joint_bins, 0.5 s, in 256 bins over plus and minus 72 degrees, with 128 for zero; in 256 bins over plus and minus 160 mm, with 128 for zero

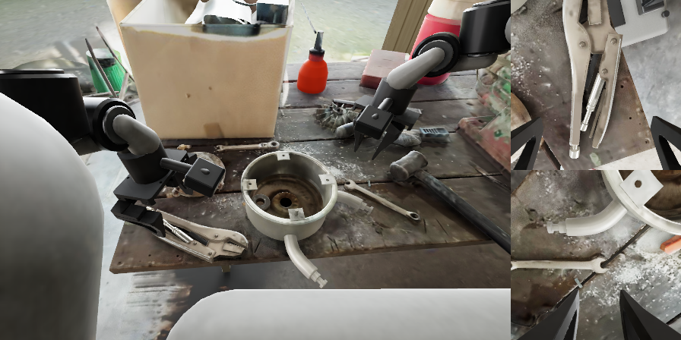R joints -96 50 -95 -87 12 -30 -69, 440 -162 120, -14 14 -98, 62 78 2, 33. L joints -59 99 -64 -149 3 19 -68, 313 198 99, -7 -14 -99, -95 30 2, 89. Torso joints 704. Base. Camera 63 61 452, 70 0 -72, 0 -100 0

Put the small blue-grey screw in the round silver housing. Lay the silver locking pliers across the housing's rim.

145 125 135 143 97 105 136 88 118 120 108 128 119 133 134 253 128 128 128 128
